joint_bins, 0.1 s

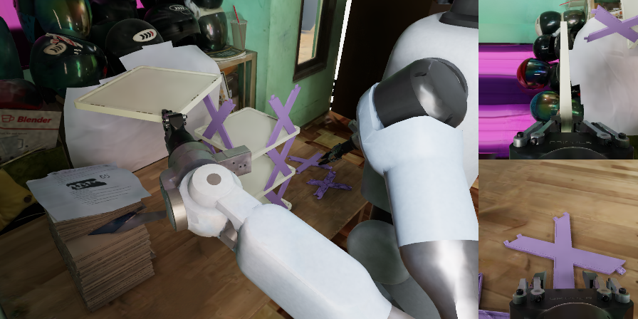R joints -47 59 45 38 -7 -1 -47, 504 -518 29, 67 23 -71, 33 -94 0, 53. L joints 104 -53 -80 -129 24 -27 16, 416 337 589, 92 -39 0, 0 0 -100, 15. Camera -133 683 893, 58 -60 -55, -72 -70 0

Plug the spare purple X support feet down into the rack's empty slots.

129 128 127 125 128 130 128 133 128 128 128 128 128 128 128 0
